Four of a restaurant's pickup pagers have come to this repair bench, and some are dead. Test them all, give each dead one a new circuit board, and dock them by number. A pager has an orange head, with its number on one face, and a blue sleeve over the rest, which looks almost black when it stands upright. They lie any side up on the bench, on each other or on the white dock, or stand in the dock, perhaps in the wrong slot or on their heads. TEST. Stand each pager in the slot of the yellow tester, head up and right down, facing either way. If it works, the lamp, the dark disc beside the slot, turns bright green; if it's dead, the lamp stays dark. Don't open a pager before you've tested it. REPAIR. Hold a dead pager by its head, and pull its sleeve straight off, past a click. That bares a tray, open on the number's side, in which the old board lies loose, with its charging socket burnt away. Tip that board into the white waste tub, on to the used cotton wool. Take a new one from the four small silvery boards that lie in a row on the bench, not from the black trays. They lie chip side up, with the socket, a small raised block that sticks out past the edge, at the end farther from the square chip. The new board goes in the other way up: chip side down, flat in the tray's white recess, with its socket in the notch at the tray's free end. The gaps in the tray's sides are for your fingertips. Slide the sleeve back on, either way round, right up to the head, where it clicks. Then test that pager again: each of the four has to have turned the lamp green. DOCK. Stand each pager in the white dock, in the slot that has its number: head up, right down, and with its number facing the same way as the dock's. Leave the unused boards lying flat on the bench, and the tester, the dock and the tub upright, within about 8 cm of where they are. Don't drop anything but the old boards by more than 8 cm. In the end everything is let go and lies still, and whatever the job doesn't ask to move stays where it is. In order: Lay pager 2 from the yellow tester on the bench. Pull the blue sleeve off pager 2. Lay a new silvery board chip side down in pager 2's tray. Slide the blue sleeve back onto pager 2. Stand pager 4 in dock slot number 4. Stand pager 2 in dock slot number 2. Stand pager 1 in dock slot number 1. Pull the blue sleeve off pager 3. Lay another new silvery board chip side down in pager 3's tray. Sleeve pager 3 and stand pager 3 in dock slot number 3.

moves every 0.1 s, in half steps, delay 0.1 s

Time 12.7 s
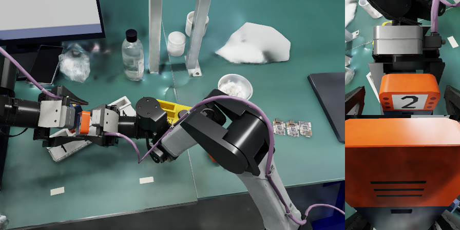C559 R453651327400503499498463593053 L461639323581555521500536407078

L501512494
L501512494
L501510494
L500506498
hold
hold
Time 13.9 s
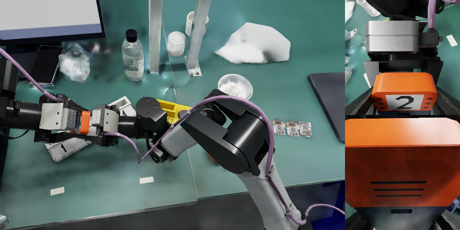C559 R453651327400503499498463593053 L461640322580556521500536407052

L500500500500500500460
L500500500500500500460
hold
hold
R500500500500500500522
R500500498500500500522
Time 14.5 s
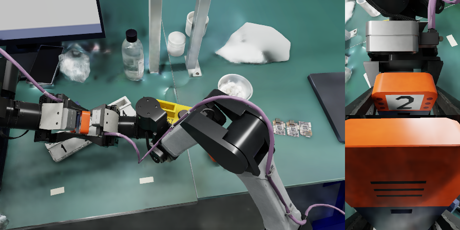C559 R453651327400503499498463593054 L461640322580556521500536407052

R511496498502498502520
R522500494 L497496506
R549510491 L497494506
R574520494497496495500 L499494504
R611532507488502486500 L501496506502498500490
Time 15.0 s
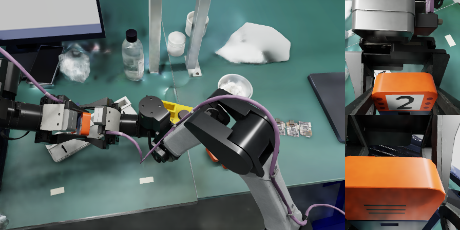C559 R457647328400500500500461592074 L461641322580556520499534406052

R634542515480506476500 L500498508500496502490
R659542520469514470500 L504502531493478517490
R670544518461516468500 L510504557490460531490
R675548512455520469500 L532484591500434535490
R675554508449520470500 L546454623514414531490
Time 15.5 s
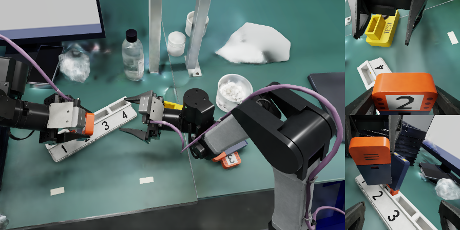C559 R488645336402511516512471595074 L464645324571567523507526404052

R672558504444524475500 L560422633533400510490
R671556501439526478500 L568388637549390491490
R667552499441530487500 L566372626558388464490
R665546498442532493500 L566370606560390442490
R644538501456532498500 L555386586555396423490
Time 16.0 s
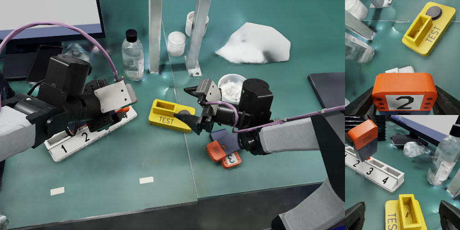C559 R525643346411524540538488592074 L483640340545563563551540424052

R624532503467528502500 L551392577554402408490
R573534491475516503500 L546406572550406395490
R538538483479506502500 L539418564548410385490
R509540473481498503500 L545442555539426400490
R497538471481494503500 L554460549530440414490
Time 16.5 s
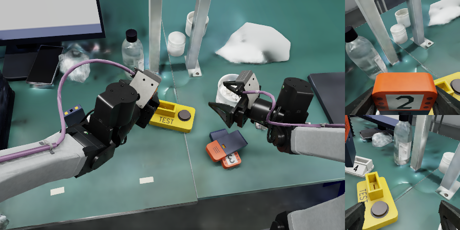C559 R542642351420526554554492584074 L497636348530534589590520462052

R495538471481494503500 L555466541523464443490
R495538471481494503500 L555464533516482466490
R495538473481494503500 L534462523515492476490
R495540473481494503500 L525470517512496478490
R497536475483494503500 L518474514512496480490
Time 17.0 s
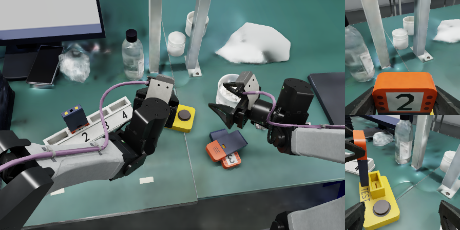C559 R542642350420527553554494584074 L506642352520527594597505478053

R497526483489494502500 L518472512511498484490
R498518491493496503500 L514464513513498484490
R500512498 L514456513513498484490
R500506500 L512454512515498485490
L512452512515498485490
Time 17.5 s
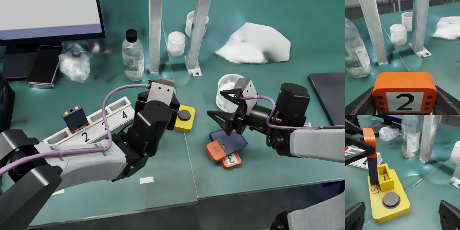C559 R542647347418529549551500586074 L507645352520528594598504478053

L512452512515498485490
R502496502 L512452512515498485490
L512454512515498486490
L512454512515498486490
L510456512513498486490
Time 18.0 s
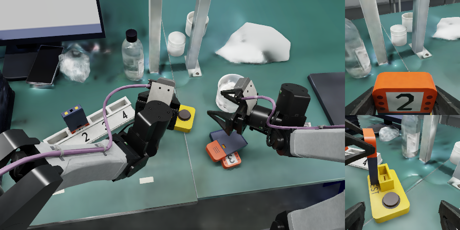C559 R542646347418528549551500586074 L507645352520528594598503479053

L506460509510498488490
L502468509510498490490
L499476506507498493490
L497484504505498495490
L498490502
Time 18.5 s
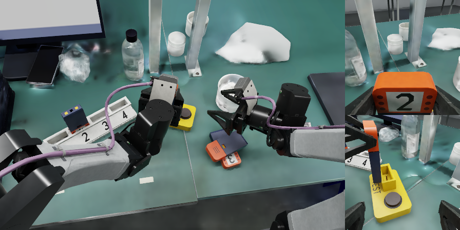C559 R542646347418528550552499586074 L510640353522521595598499478053

hold
L491524494492500509490
L487540492487500514490
L487540492487500514490
L489538492487500514490
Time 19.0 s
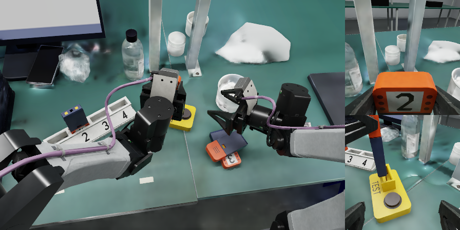C559 R542646347418528550552499586074 L511635354522515596597494478053

L489532492490500512490
L493520495494500509490
L494508497
L498496500
L498494502
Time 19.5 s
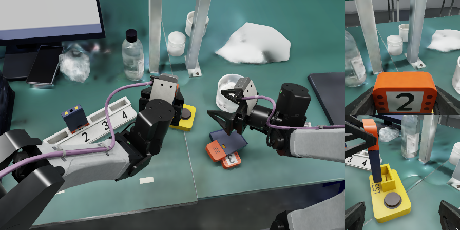C559 R542646347418528550552499586074 L510640353521522595598498478053

L498494502
L496496497
L497496495500498498490
L494496487
L493496480
L494486477500498500490
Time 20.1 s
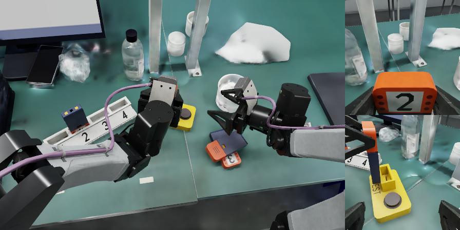C559 R542646347418528550552499586074 L509642352521523595598500479053

L500470480500500500490
L502450488
L508442491503502494490
L511450494505502493490
L513458496505500493490
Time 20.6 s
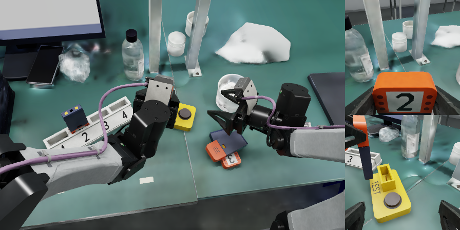C559 R542646347418528550552499586074 L506638350520524595598501479053

L515468497505502493490
L514470499505502493490
L516468499505502493490
L516468499505502493490
L516468499505502493490
L516468499505502493490
L514468499505500493490
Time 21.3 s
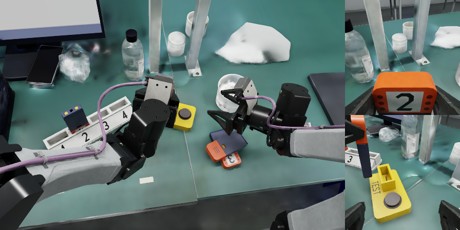C559 R542646347418528550552499586074 L506637350520524595598501479053

L513472498505500493490
L506482499503500494490
L500494502
L497502504
L498502502
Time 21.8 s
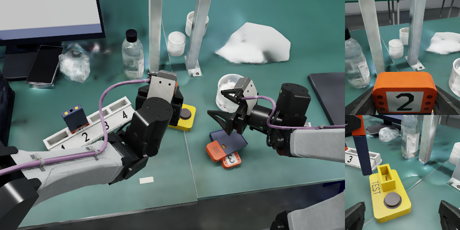C559 R542646347418528550552499586074 L508633349521522595598499478053

L498502502
L498502502
L498502502
hold
L500486510511500498490
L500468520522502494490
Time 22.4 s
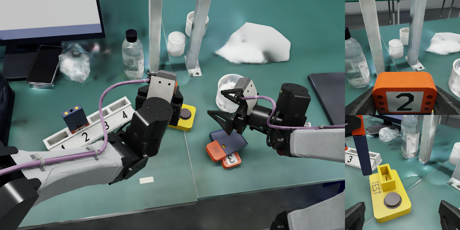C559 R542646347418528550552499586074 L508633349521521595598498479053

L503468529530502493490
L503482537533500496490
L500522535520500502490
L499558528507500507490
L499562516500500508490
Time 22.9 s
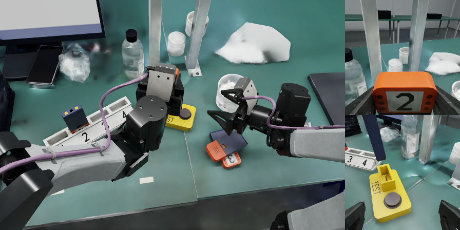C559 R542646347418528550552500586074 L509627354521505598598496479053

L502556509499502508490
L503550507499502508490
L501550504497502507490
L501550504497502507490
L499552504494502509490
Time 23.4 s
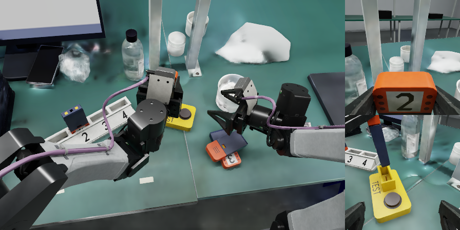C559 R542646347418528550552500586074 L509631355521505598598496480053

L499548504494502509490
L499546504494502509490
L499546504494502509490
L499546504494502509490
L499546504494502509490
L500542502494502509490
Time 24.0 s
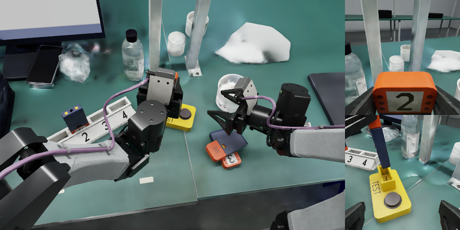C559 R542646347418528550552500586074 L509633355520505598598497480053

L498528502497502506490
L500512498
L500504498
L501504496
L501506496
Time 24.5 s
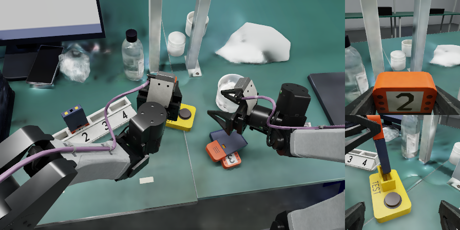C559 R542646347418528550552500586074 L508636356520507598598499480053

L498506498
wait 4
L500500500
L502502500500500498490
L502506500
L502510500
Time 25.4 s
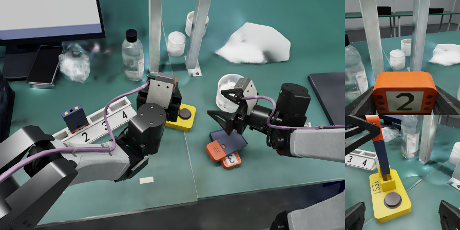C559 R542646347418528550552500586074 L508637355521507598598499479053

L502516502498500500490
L502518502498500502490
L502518500496500501490
L502518500496500501490
L500520500495500503490
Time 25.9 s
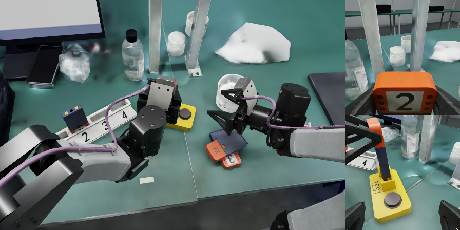C559 R542646347418528550552500586074 L509640356521509597598500479053

L500528502495500503490
L500540502493500505490
L498552502490500508490
L496554501490498508490
L496556501490498510490
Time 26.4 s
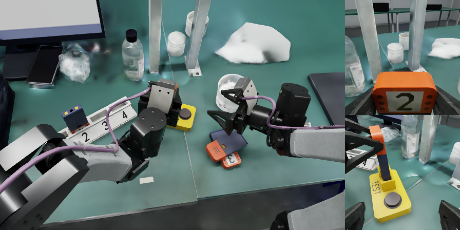C559 R542646347418528550552500586074 L509644356523509597597500477053

L498546502492498511490
L502536502492498511490
L502524502494498509490
L503516505495498507490
L503514505495498507490
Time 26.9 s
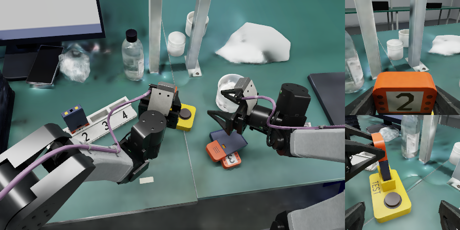C559 R542646347418528550552500586074 L509647356523510597597500477053

L503512505495498507490
L503510505497498506490
L503510505497498506490
L503510505497498506490
L503508505497498506490
L502506502497498506490
hold
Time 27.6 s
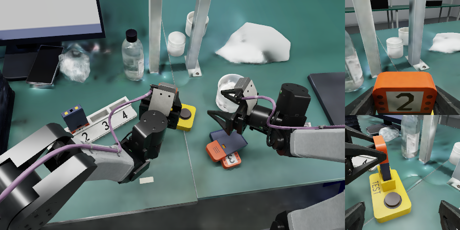C559 R542646347418528550552500586074 L510648356523511597597502477053

hold
hold
hold
R500500500500500500505 L502500500500498500490
R500500500500500500505 L504498501500500498490
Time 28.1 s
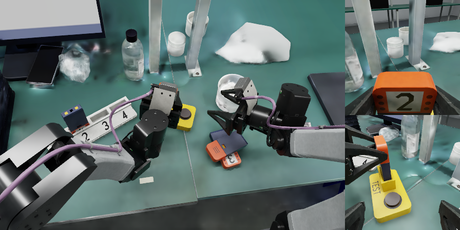C559 R542646347418528550552500586075 L510648356522512597597502477053

L506488503
L507478503503500494490
L508462501505502493490
L508446501508502489490
L508426501513504486490
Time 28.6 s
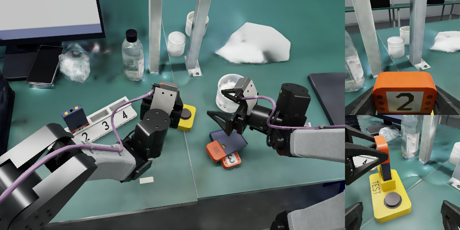C559 R542646347418528550552500586078 L510648356521513597598503478053

L506408501515504485490
L506392499517504483490
L504376499520504479490
L505378497517504477490
L503386496515506474490
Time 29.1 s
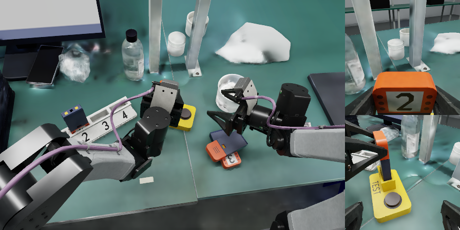C559 R542646347418528550552500586078 L510645356521512597598503478053

L496424487493508470490
L488460477472510466490
L472490462448508464490
L463518448429506464490
L460528444423500465490
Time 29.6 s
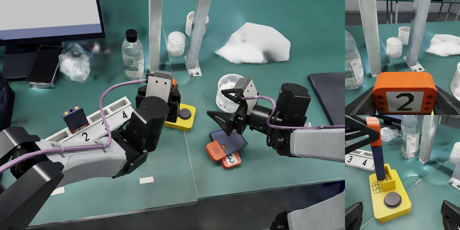C559 R542646347418528550552500586078 L508639354524523594597490478053

L458532439421496467490
L457530439421488467490
L460514442421480465490
L463494446424472461490
L466482445426466462490
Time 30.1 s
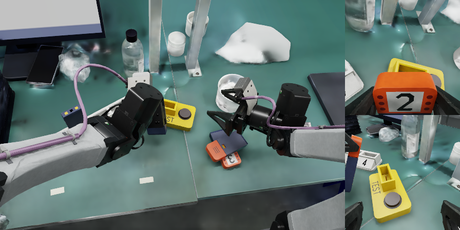C559 R542646347418528550552500586078 L499648344522565573595468499053

L462482440423458463490
L460488433420452469490
R494508489486502497500 L458492431418442472490
R490516480473506493500 L457502427415436478490
R473508460463508483500 L456520422408430483490
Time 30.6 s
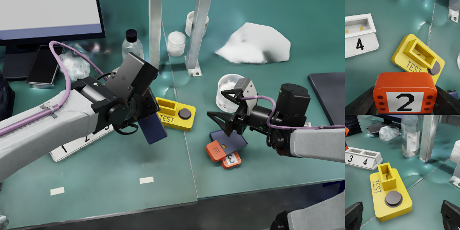C559 R542647346418530549552503585078 L493643339519585550584460536053

R459494450458508474500 L451532415402424490490
R437474445467502467500 L449532413399418495490
R428466448474500465500 L451520412400412500490
R418478448481496462500 L461516436421424497490
R414486449487494459500 L469514458442436497490
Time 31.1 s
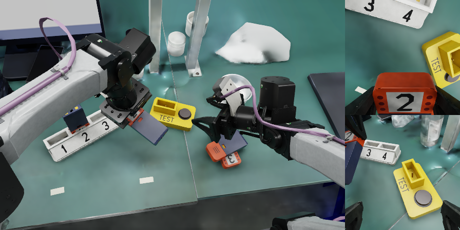C559 R528642336422549539549509587078 L487647334511599512555484582053

R407498456497492463500 L475514473466460498490
R400502461504490466500 L484512487482478497490
R409516463504486476500 L491506482489490496490
R421524463503482484500 L494504478488492498490
R457516482503490493500 L494504477488494498490
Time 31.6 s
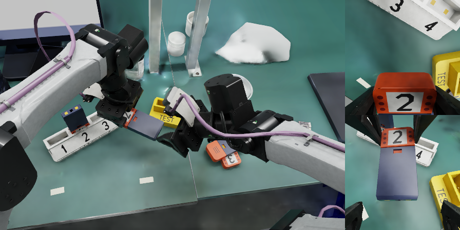C559 R505643322428565524534503594078 L483649334510599501540495592053

R476498500504498499500 L494502477488494498490
R486484512508502501500 L494502477488494498490
R487480514507502503500 L494502477488494498490
R488480512507500503500 L494502478488494498490
R486480512507500503500 L494502478488494498490
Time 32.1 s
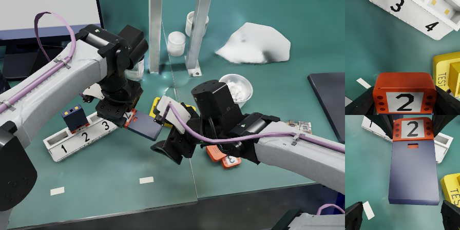C559 R504645321430567523534504594078 L483649334510599501539495592053

R488482510507500503500 L494500478490494498490
R490488508506500503500 L495498483492494499490
R495494505 L496494487494496499490
R497498504 L501488496
L500488500
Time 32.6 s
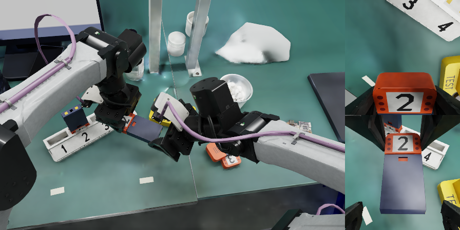C559 R503643322429566524534501594078 L482651331510599495537501593053

L501488504
L503488507
L503488507
L503490505
L502494502
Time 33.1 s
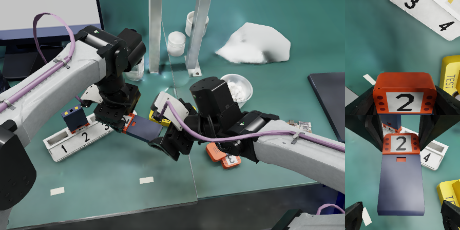C559 R503643322429565525534501594078 L482650331511599495536501593052

L500496502
L500496502
hold
L500496502
hold
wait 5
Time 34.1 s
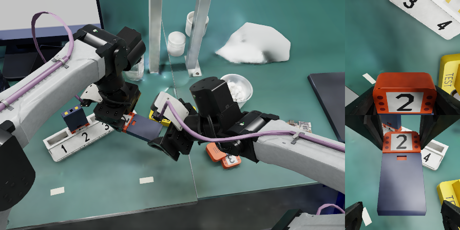C559 R503643322429565525534501594078 L482649331511599496536500593052

R497500504502502500500
R493502507
R486506512504502503500
R481510517504504503500
R477514516506504503500
R475516516506502503500
R479514512
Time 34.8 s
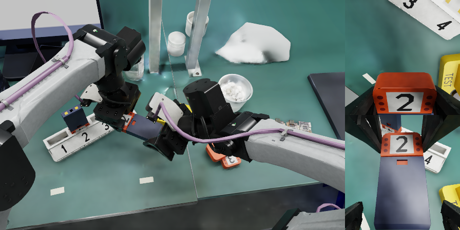C559 R499646323428565525534501594078 L482649331511599496536500593052

R486516510502502500500
R493510505
R498508502500500500500
hold
hold
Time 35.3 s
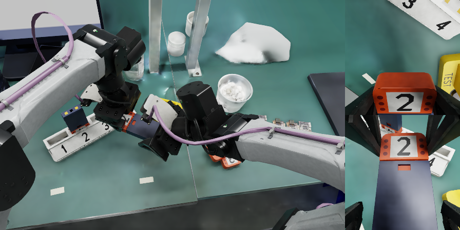C559 R497648324428565525533501594078 L482649331511599496536500593052

R502504500
hold
R504504501
R504504499
R504504499
R504504499
R502504498
R503504496
R503504496
R502504498
R502504498
R503504496
R503504496
R501504496
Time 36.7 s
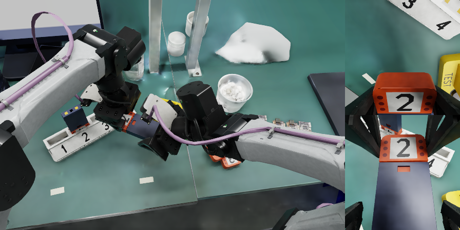C559 R497648324428564525533501594078 L482649331511599496536500593052

hold
hold
hold
R500500500500500500460
R500500500500500500460 L500500500
R500500500500500500460
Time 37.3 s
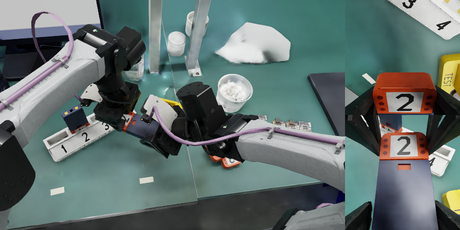C559 R497649324428565525534501594057 L482649331511599496537500593053

R500500498500500500460
R500500498500498500460 L497500504502500502490
R502500498500498500460 L495500505
R509500494 L482500509506500511490
R516500491 L471500513507500518490
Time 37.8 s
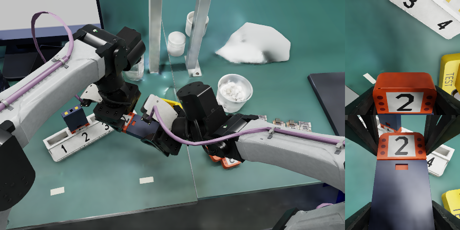C559 R497649324428564525534501594053 L482649331511599495537500593053

R527502485 L456500518511500527490
R539502479 L443498524514498533490
R547502478498496498490 L431498530517498540490
R547500478 L420496534519496542490
R544498480 L433498530513498531490
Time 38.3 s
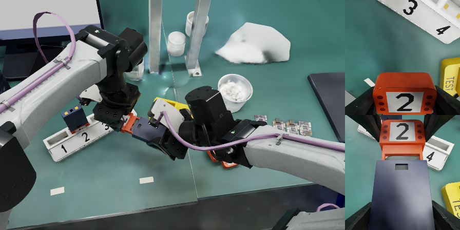C559 R501650322427564525533500594053 L480649332505600498538500593053

R539494479 L455498522506502513490
R541494479 L468498518499502496490
R538496481 L483496513492504476490
R529492485 L490496508493502474490
R522490492500498500490 L498498500492502476490
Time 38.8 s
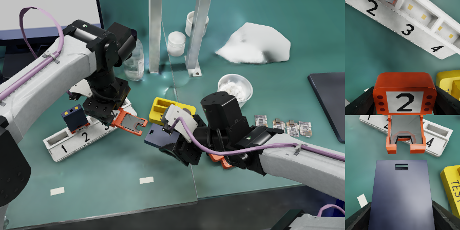C559 R509651319428565524533501594053 L474649335506600499536499593053

R514486499502500500490 L501498494496502489490
R510488502 L499496494499502496490
R506488503 L499492496
R504488503 L499494496
R504488503 L499494496
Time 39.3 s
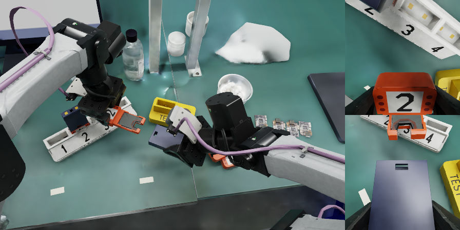C559 R511651318429566524533502594053 L473650335511599496536500593053

R504488503 L498494498
R502488502 L501494496
R502488502 L501494496
R500492502 L501494496
R500494502 L501496496
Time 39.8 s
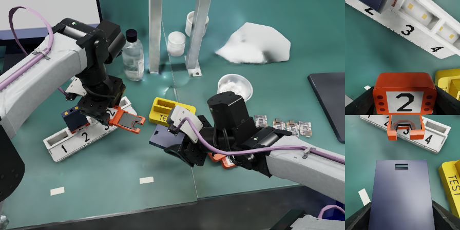C559 R511650319428565525533501594053 L473649335511599497536499593053

hold
hold
R500496502
R498496502
R498496502
R498496502
R498496502
R498496502
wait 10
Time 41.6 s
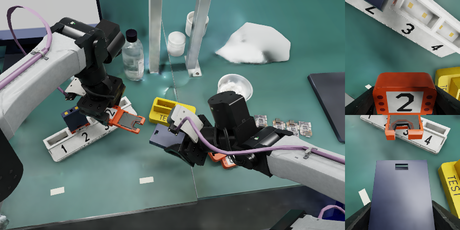C559 R512649319428565525533501594053 L473649335512599497536499593053

hold
R531514496483522491490 L500500500
R561526489467542480490
R607530485449578470490
R641532486436606462490
R658524495440624462490 L517494509508516500490
R659516497446632463490 L533490518517530497490
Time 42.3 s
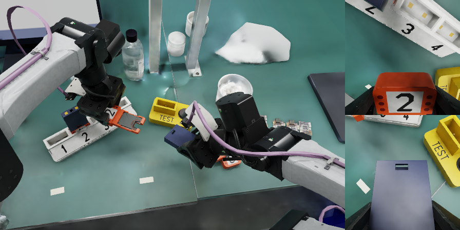C559 R523649318444576532563513577053 L473649335512599497537499593053

R661518498458634466490 L571472546542564494490
R663518498467636467490 L608456573565590488490
R669522501481638470490 L637438581582608487490
R670520503491638470490 L647426583592612489490
R668520507504638470490 L646410580601610493490
